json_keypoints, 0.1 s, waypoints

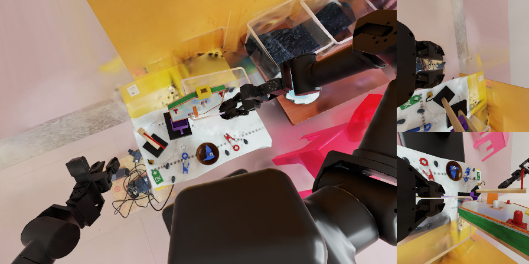R 378 -209 127, 21 68 -70, 97 -20 9, 3. L 398 308 131, 63 -13 -77, -21 -98 0, 27. Camera 158 26 900, 24 -13 -96, -45 -89 1
{"right": {"points": [353.2, -290.1, 211.7, 366.6, -206.2, 126.1, 389.3, -210.9, 128.2]}, "left": {"points": [323.0, 323.9, 222.8, 393.2, 284.8, 130.6, 403.0, 331.1, 130.5]}}

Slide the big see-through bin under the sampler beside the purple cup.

{"right": {"points": [335.1, -287.3, 212.0, 350.9, -204.2, 126.3, 370.4, -208.5, 128.1]}, "left": {"points": [322.8, 323.8, 222.5, 393.0, 284.6, 130.3, 402.8, 331.1, 130.3]}}
